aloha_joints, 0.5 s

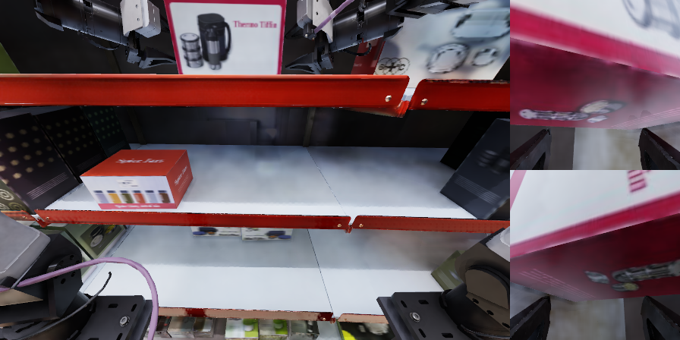R joints 20 87 87 -19 -37 -82, 384 -61 724, 50 83 -26, 42 3 91, 61. L joints 7 83 87 -30 56 94, 392 218 733, 61 -76 -25, -38 0 -93, 60. Camera -94 29 691, 85 -1 -53, -1 -100 1
[0.122, 1.446, 1.527, -0.531, 0.970, 1.645, 0.67, 0.352, 1.516, 1.526, -0.339, -0.652, -1.423, 0.68]

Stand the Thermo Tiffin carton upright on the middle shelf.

[0.120, 1.453, 1.522, -0.525, 0.967, 1.646, 0.66, 0.339, 1.588, 1.585, -0.290, -0.698, -1.422, 0.68]
